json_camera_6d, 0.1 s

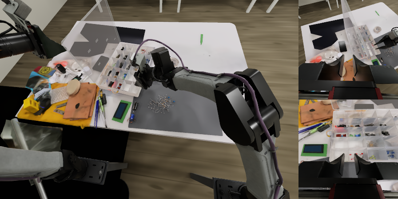R -59 -94 629, -82 -4 57, 32 -85 41, 34. L -347 -206 478, 53 -52 66, 83 46 -31, 30. Camera 564, -7 -46 -89
{"right": {"position": [-0.059, -0.094, 0.629], "rotation": [-0.473, -0.519, -0.712, 0.324, -0.854, 0.407], "gripper": 0.034}, "left": {"position": [-0.347, -0.206, 0.478], "rotation": [0.139, -0.720, -0.680, 0.834, 0.455, -0.311], "gripper": 0.030}}

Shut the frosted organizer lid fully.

{"right": {"position": [-0.059, -0.094, 0.629], "rotation": [-0.474, -0.521, -0.710, 0.326, -0.852, 0.409], "gripper": 0.030}, "left": {"position": [-0.347, -0.206, 0.478], "rotation": [0.139, -0.719, -0.680, 0.834, 0.456, -0.311], "gripper": 0.026}}
